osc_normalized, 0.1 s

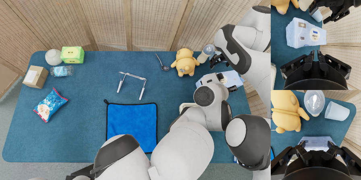R 708 -408 137, -14 -5 -99, 28 -96 1, 85. L 552 -417 149, 37 -64 -67, 19 -66 73, 13. Camera 246 8 849, 35 4 -94, 12 -99 0

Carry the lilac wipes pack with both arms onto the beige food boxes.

[-0.007, -0.007, -0.029, 0.000, 0.000, 0.000, -1.00, 0.004, -0.002, -0.040, 0.000, 0.000, 0.000, 0.70]
